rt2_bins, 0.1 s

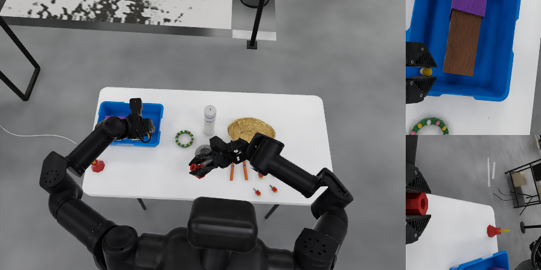R 356 97 187, -22 76 -61, 97 17 -15, 33. L 543 331 132, 34 5 -94, 17 -98 1, 14. Camera -26 35 1298, 44 3 -90, 9 -100 1

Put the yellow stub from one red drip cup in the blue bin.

0 128 128 128 128 128 128 212 128 128 121 128 128 128 254
